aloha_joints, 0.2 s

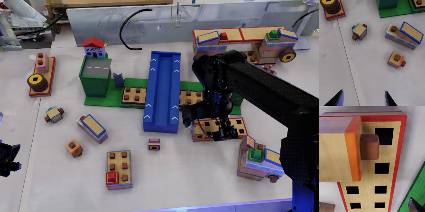R joints 21 122 99 -68 10 -72, 386 -186 44, 0 -18 -98, 100 6 -1, 86. L joints 19 49 46 -46 24 25, 258 315 176, 67 -19 -71, -26 -96 1, 42. Camera -2 0 710, 56 -2 -83, -2 -100 1
[0.326, 0.863, 0.808, -0.794, 0.412, 0.444, 0.48, 0.366, 2.128, 1.722, -1.190, 0.176, -1.251, 0.98]

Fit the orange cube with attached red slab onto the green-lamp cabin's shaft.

[0.326, 0.863, 0.808, -0.794, 0.412, 0.444, 0.50, 0.355, 2.147, 1.661, -1.100, 0.179, -1.270, 0.99]
